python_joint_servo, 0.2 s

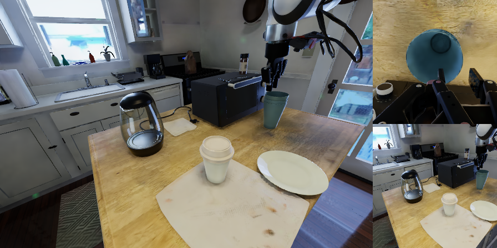R joints -13 22 -5 -101 -8 126 -9, 624 -218 194, -1 -14 -99, 6 99 -14, 38. Camera 376 410 353, 71 -53 -46, -62 -78 -7
arm.servo_j([-0.224, 0.393, -0.080, -1.766, -0.137, 2.194, -0.160])
arm.gripper.move(0.038)

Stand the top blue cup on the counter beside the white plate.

arm.servo_j([-0.225, 0.399, -0.082, -1.756, -0.141, 2.191, -0.166])
